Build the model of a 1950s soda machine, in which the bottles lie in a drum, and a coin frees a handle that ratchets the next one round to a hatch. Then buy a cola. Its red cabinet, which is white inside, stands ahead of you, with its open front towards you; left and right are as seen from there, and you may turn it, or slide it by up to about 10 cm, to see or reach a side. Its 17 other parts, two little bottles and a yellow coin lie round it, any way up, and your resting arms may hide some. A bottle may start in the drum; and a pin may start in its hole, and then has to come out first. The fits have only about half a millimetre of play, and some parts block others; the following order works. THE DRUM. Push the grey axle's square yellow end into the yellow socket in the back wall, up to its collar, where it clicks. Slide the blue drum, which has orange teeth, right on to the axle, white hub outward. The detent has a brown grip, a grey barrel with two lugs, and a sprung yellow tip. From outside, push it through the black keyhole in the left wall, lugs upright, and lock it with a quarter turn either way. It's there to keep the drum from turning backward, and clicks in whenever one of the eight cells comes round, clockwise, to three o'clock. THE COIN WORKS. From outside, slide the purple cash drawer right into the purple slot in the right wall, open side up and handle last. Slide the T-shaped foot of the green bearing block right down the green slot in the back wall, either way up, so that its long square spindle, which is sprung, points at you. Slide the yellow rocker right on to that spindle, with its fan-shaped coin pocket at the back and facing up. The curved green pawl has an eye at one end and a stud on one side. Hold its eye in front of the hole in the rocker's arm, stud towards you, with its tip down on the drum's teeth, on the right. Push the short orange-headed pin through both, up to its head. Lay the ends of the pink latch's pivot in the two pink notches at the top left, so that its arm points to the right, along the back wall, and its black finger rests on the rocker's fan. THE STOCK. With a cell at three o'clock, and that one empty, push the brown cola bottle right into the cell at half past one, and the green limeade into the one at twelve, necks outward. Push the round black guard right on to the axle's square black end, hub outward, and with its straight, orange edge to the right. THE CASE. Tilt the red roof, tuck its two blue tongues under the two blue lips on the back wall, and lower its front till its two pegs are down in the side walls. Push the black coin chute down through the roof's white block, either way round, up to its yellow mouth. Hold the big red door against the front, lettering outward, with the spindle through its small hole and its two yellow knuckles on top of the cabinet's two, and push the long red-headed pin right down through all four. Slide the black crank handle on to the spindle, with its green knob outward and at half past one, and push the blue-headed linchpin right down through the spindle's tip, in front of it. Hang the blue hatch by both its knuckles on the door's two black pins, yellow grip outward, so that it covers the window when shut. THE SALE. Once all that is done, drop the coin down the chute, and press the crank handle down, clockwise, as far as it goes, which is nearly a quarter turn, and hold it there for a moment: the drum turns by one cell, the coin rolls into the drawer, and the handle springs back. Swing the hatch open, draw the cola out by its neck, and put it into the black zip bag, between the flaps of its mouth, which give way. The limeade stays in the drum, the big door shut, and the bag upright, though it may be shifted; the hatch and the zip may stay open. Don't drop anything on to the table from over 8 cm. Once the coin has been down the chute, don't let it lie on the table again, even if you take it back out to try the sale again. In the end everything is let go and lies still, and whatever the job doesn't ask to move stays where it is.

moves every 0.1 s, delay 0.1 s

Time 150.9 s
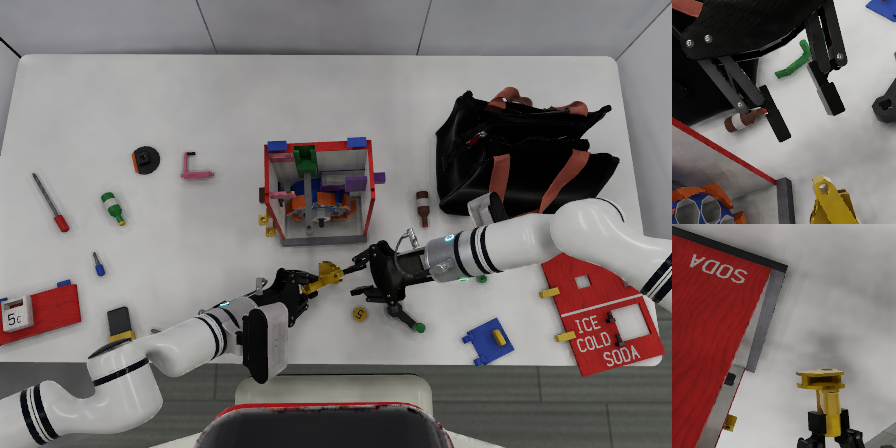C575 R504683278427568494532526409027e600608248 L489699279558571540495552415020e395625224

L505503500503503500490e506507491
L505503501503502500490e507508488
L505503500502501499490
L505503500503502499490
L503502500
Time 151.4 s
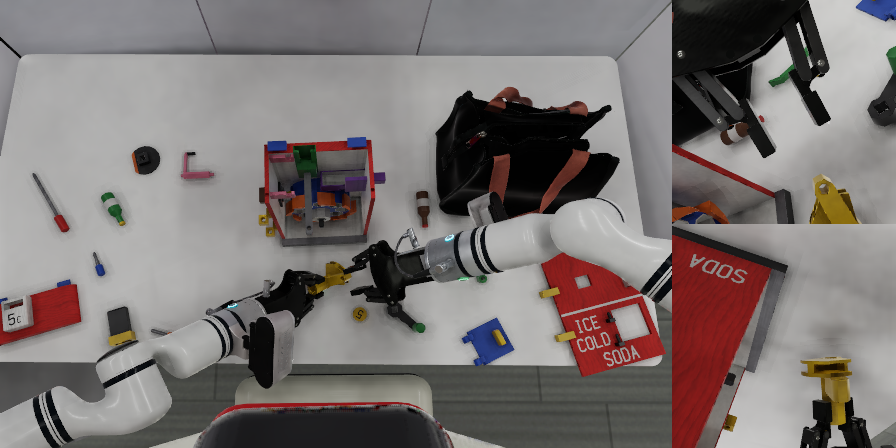C575 R504683278427568494532526409027e599608248 L491701279560569541491557418020e398627221

hold
hold
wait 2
R501511504
R502523508499498500500
R501517505
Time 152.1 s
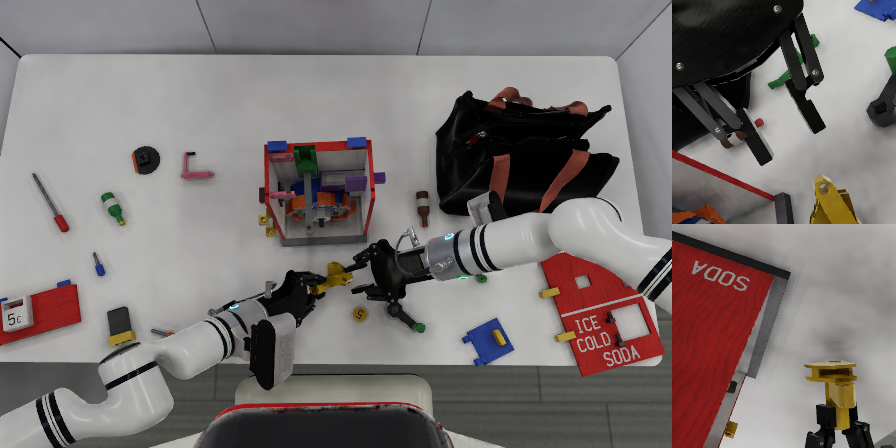C575 R505684279427568494532526409027e599609248 L492702279560568541490558419020e398628220

R496512502
R495515503
R496512503
R495510501
R495510501
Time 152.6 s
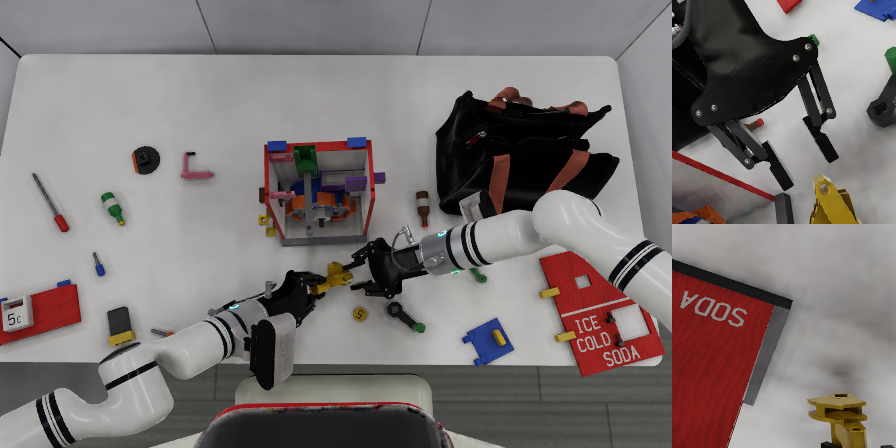C575 R504693281427568492533525409027e593614250 L492702279561568541490558419020e398628220

R496510501
R497507500
R496505499
R495504499
R494505500
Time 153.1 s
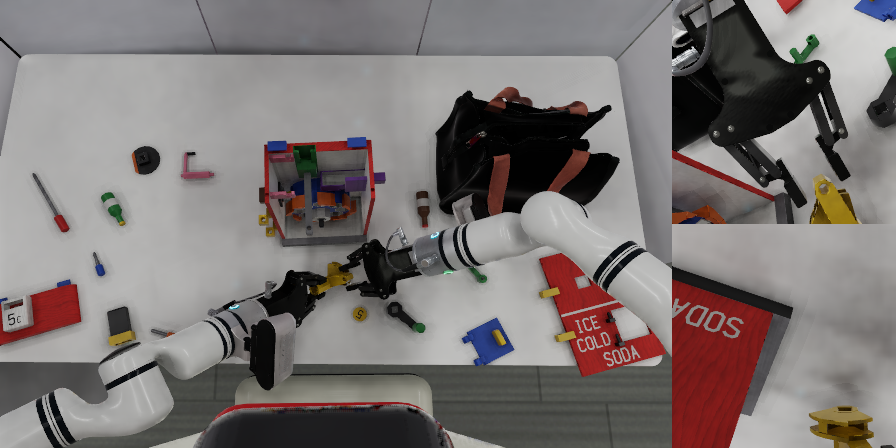C575 R502697281427568492533524409027e591617250 L492702279561568541490558419020e398628220

R494505501
R494505500
R496503500
R499501500500499500473
R500500501500499500473
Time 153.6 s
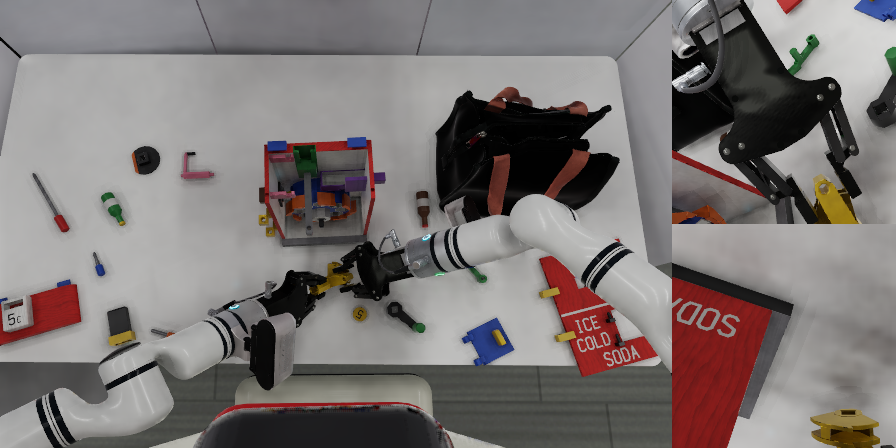C575 R500699281427568492533524409022e589618251 L492702279560568541490558419020e398628220

R499499500500499500485
R499499500500500500487
R499499500500500500487
R499499500500500500487
hold
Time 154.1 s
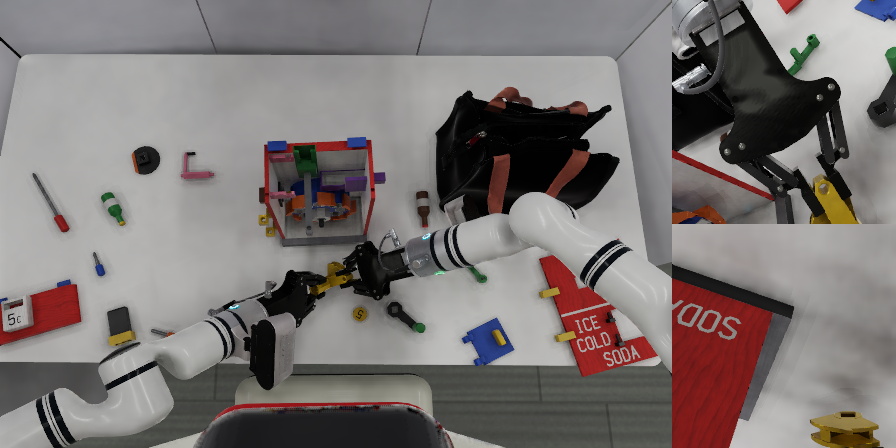C575 R500699281428568491534524409014e588618251 L492702279560568541490558419020e398628220

hold
hold
hold
L500500500500500500514
L500500500500500500512
L500500500500500500510
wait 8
L493493496
L487486492
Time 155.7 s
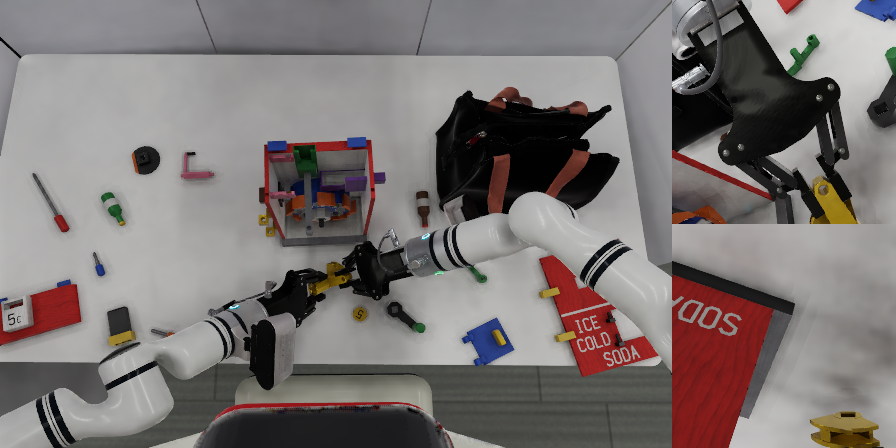C575 R500699281428568491534524409014e588618251 L492701279561568541490558419030e398627219

L479486493502496499500
L475488495503493498500e495494454
R498493501506495497490 L476492499505490496500e504498446
R495486502511490494490 L480496501504487493500
R494481503514487493490 L481499504507487494500
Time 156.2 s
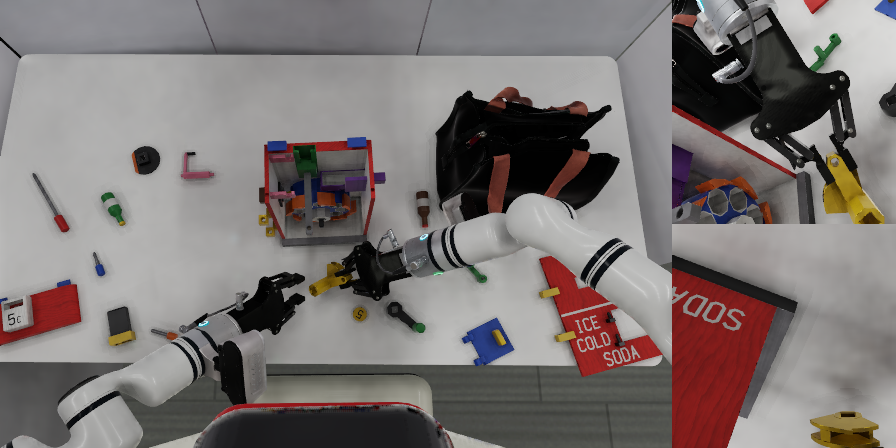C575 R500698281430571491538527412014e589616253 L483694277559562551500564423030e396624203

R496482504514486493490 L480499507509486493500
R496482503513486493490 L480500507509486492500
R495482503513486493490 L480500508509486492500
R495482502513485493490 L484499508508488493500
R495482503512485492490 L487499506507490494500
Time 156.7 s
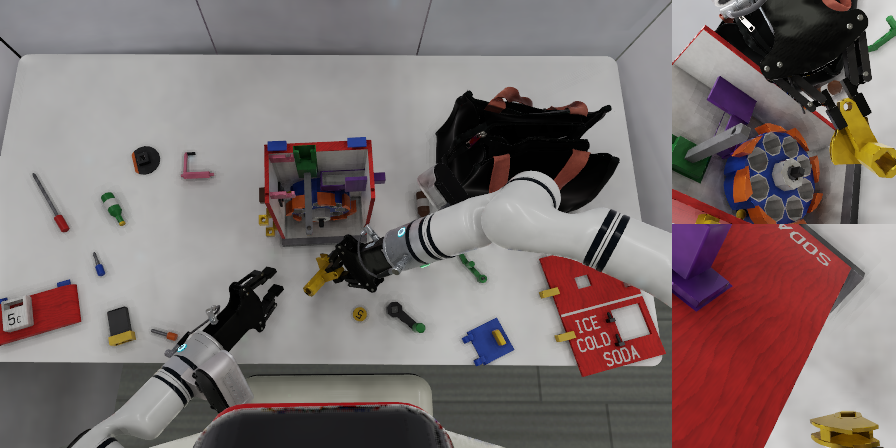C575 R497689282441581493561539431014e588605262 L473694281552545573525573437030e404625187

R495482503511485492490 L493498504504494497500e501502502
R495482502511485492490e485482516 L498499501e493499506
R496483502510485492490e484483515 L499500501498499497500
R495482502510484492490
R494482501509484492490
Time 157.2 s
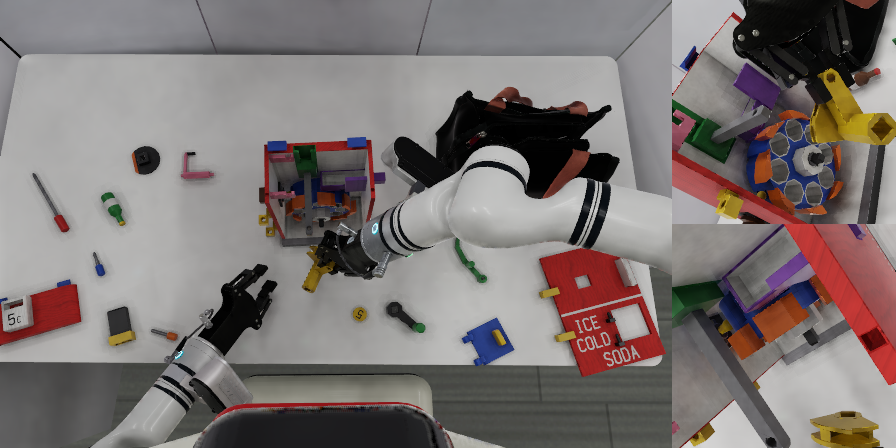C575 R495681284455589496581540457014e581594270 L471694282548539578532575442030e406626186

R495482501509484492490
R495482502508484492490
R495484501507485493490
R496489501505490495490
R498492500503492495490
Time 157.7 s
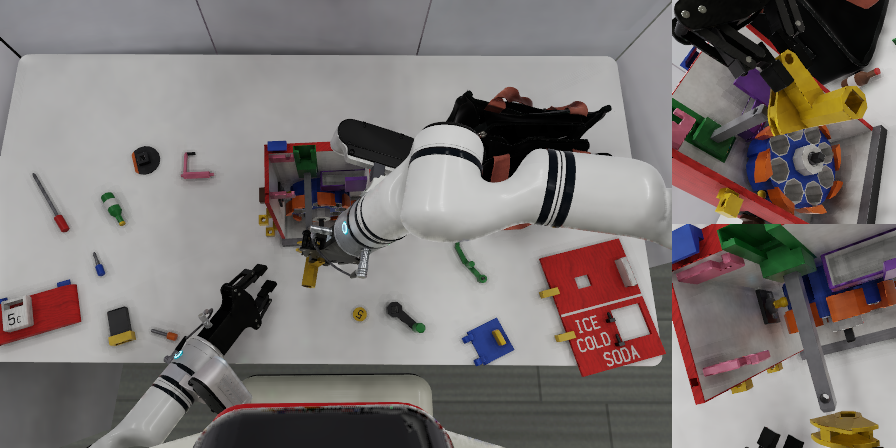C575 R492672285467594499593533485014e570585276 L470694282548540578532575442030e406626186

R498492500503492496490
R497492500503493497490
R499494500502494497490
R499494500502495497490
R499496500501497498490
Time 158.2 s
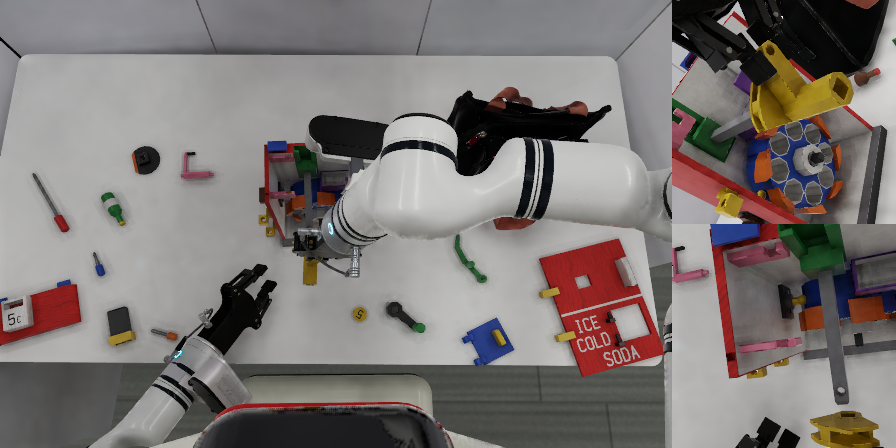C575 R491669285473596500596527498014e565581278 L470694282549540578532575442030e406626186

R498496499501496498490
R499495500501495497490
R499496500501497498490
hold
hold
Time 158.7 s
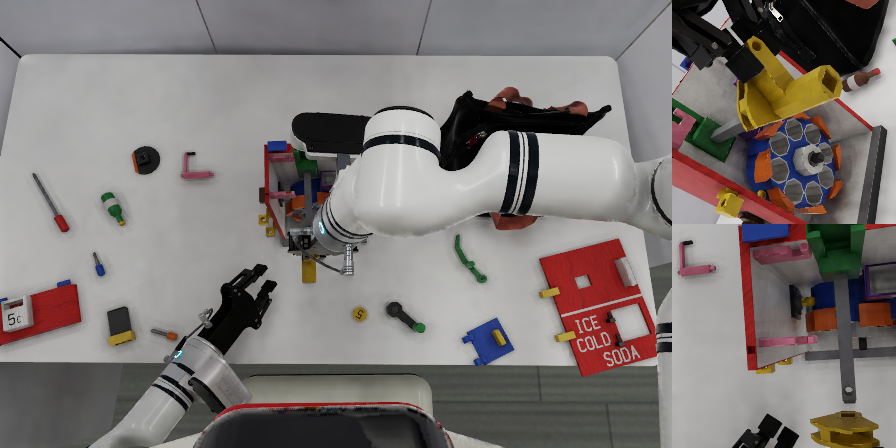C575 R491667286476597500597524504014e562579278 L470694282549540578532575442030e406626186

hold
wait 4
R500500502499499500490
R500501504498499499490
R500500505
R499500505
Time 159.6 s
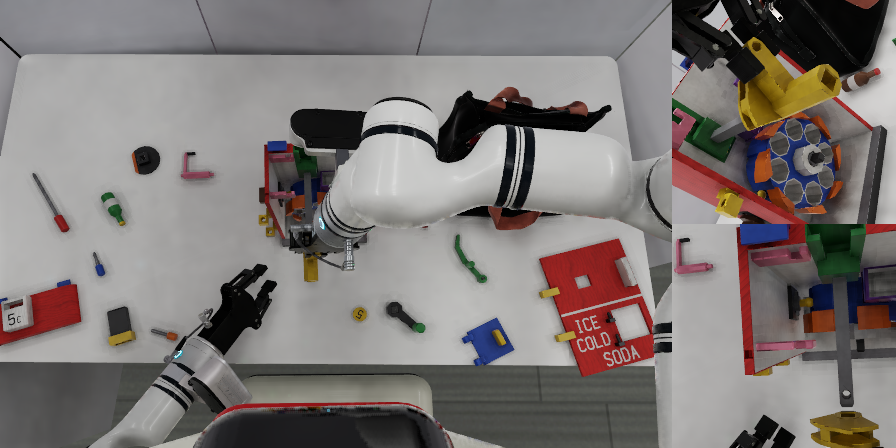C575 R491667286477597499597523505014e561579278 L470694282549540578532575442030e406626186

R499500504
R500500503
R500499503
R499499504
R499499505
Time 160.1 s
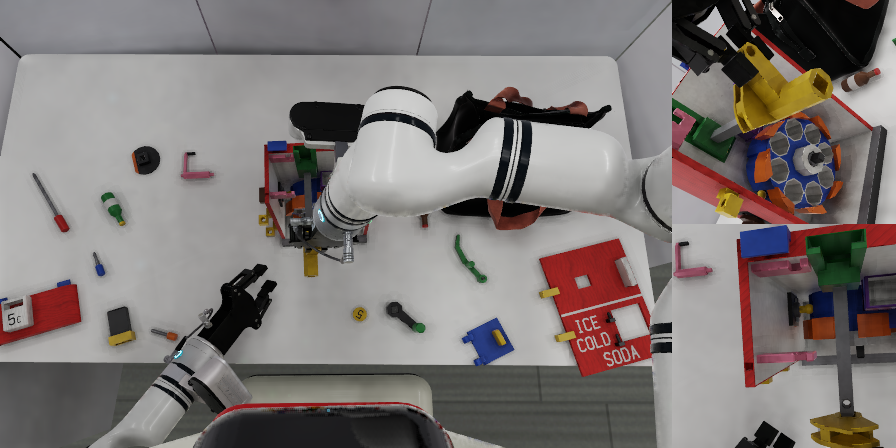C575 R491667288477597498597523505014e560579278 L470694282549540578532575442030e406626186

R499499506
R500499505
R499499502
R499500501
hold
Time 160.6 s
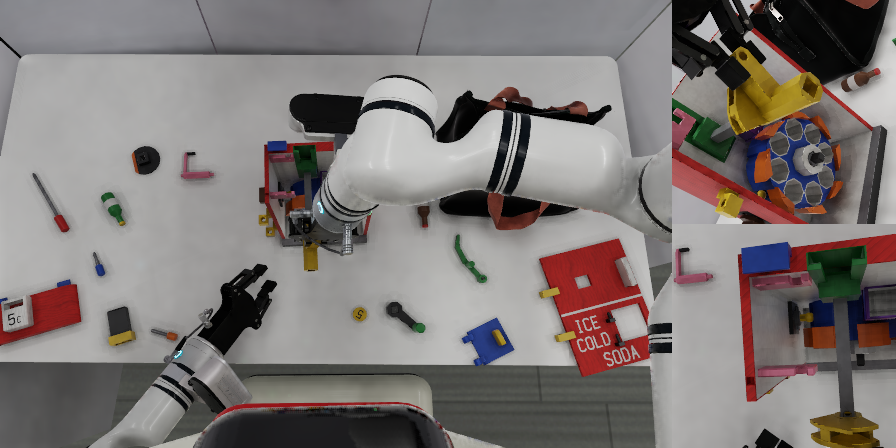C575 R491667290477597498597523505014e560579279 L470694282549540578532575442030e406626186

hold
hold
R500500503
R499499506
R499499507
R499500506
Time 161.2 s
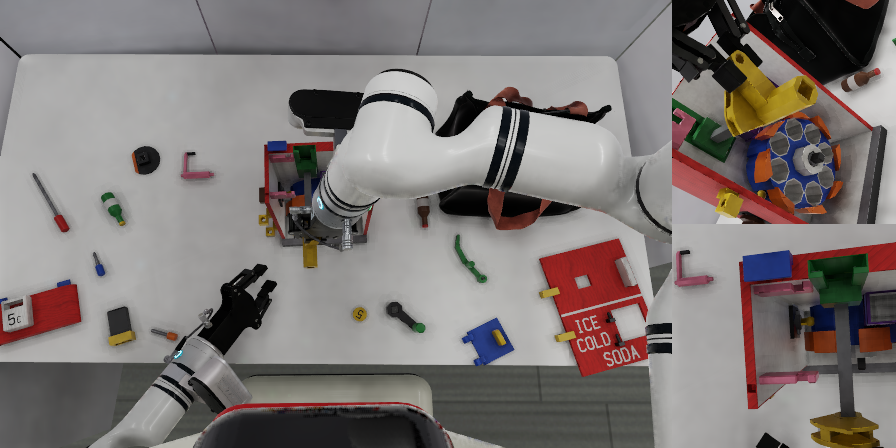C575 R491667292477597498597523505014e559579279 L470694282549540578532575442030e406626186

R500500505
R500500506
R499500508
R499500508
R499500506
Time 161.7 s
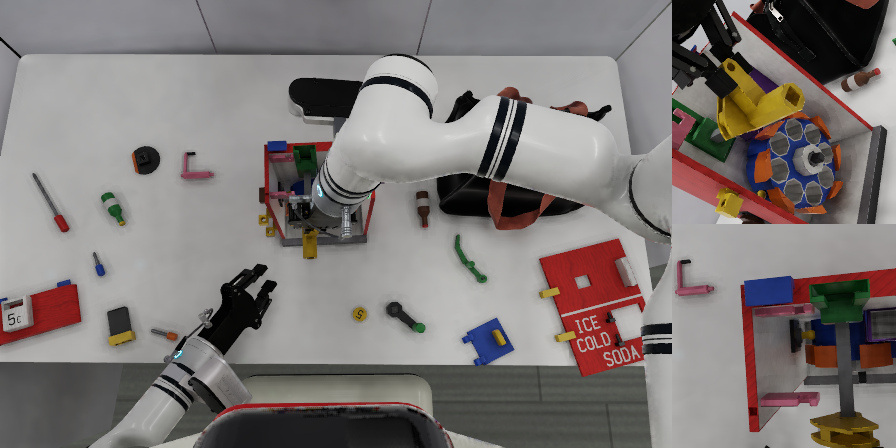C575 R491667295477597498597523505014e558580279 L470694282549540578532575442030e406626186

R500500506
R500500507
R499499507
R499499506
R499500506
